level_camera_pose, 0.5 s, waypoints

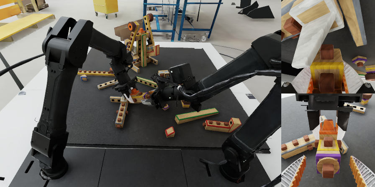R 39 436 497, -71 54 45, 53 -1 85, 64. L -30 482 540, 42 86 -28, 54 1 84, 31. Camera 557, 0 64 77, 100 -1 0
R510609374429554545553499585064 L493620385542586472554501584031

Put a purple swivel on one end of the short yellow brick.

R514598371429551548556501583064 L493620385544585471554500584019
